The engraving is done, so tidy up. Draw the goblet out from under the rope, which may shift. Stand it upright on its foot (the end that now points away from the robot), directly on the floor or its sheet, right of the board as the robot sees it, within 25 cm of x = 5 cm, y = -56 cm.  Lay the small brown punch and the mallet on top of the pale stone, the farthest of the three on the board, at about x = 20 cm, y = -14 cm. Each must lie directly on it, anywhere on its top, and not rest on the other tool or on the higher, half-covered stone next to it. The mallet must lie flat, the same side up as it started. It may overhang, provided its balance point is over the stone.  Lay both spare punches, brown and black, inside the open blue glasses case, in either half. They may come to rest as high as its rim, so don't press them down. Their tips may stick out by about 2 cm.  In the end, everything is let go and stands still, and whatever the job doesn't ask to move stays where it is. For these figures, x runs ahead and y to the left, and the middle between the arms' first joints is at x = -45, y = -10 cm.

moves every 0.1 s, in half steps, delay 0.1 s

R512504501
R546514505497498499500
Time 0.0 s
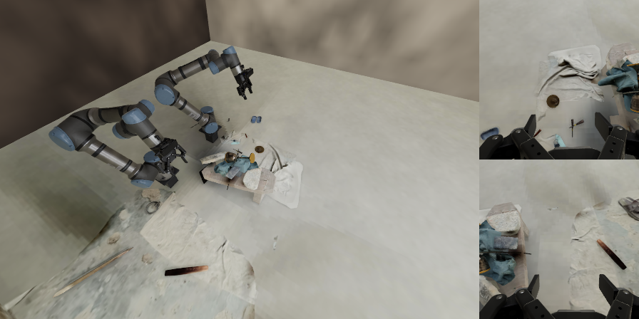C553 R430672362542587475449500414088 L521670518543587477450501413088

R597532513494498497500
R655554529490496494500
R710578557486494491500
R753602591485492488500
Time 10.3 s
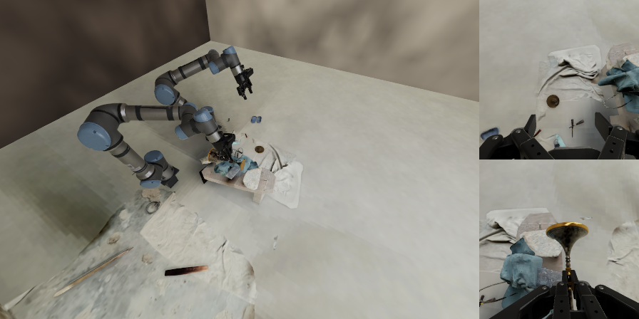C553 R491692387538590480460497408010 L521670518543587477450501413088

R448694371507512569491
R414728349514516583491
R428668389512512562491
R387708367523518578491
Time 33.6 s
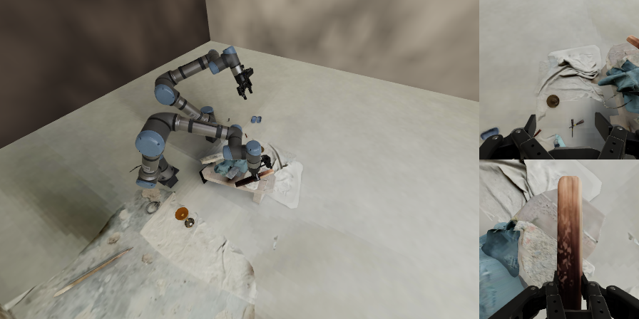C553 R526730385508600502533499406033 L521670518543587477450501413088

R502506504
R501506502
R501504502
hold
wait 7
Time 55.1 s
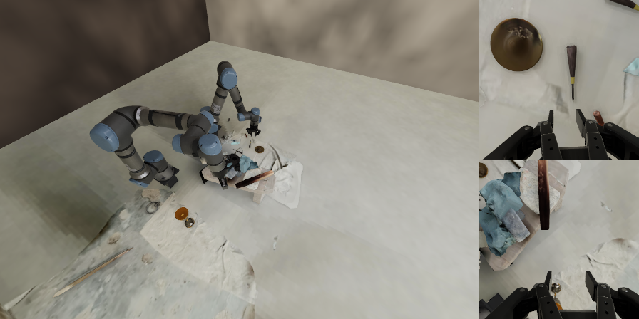C553 R482686352508600503533500406053 L537799547501600500402501521038

L479512455
L479512455500498500500
L482510462
L482510462
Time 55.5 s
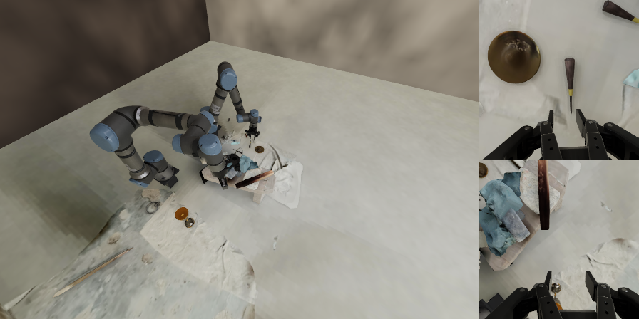C553 R482686352508600503533500406053 L535800541501600500402501521038

L482510462
L481512460
L480512458
L481512460499498503500
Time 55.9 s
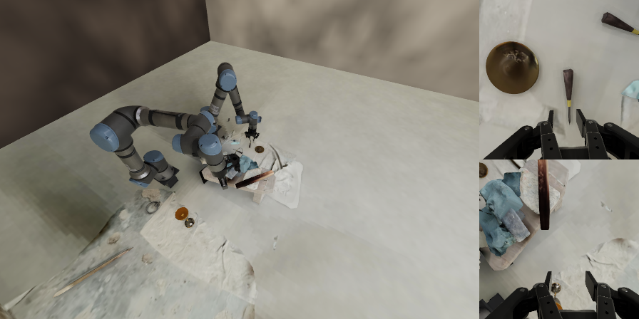C553 R482686352508600503533500406053 L533801537501600500402501520038

L482510462
L482510466
L486508473
L488512477
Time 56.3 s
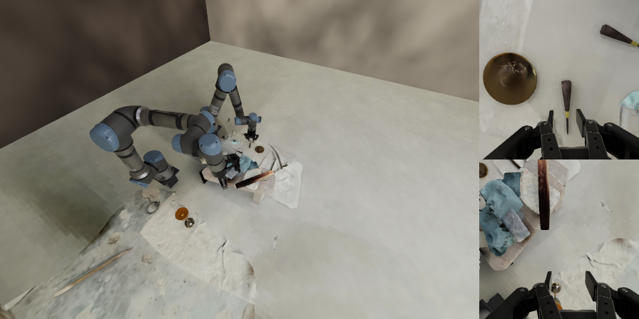C553 R482686352508600503533500406053 L531802532500600500402500520038

L490514481
L491518482
L492518484
L493518486
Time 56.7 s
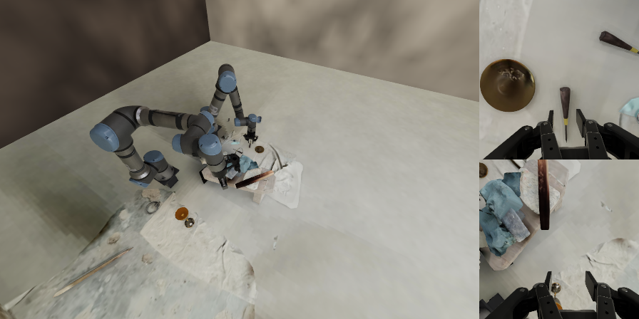C553 R482686352508600503533500406053 L530803529500600500402500520038

L494518489
L496518493
L495518496
L496516497
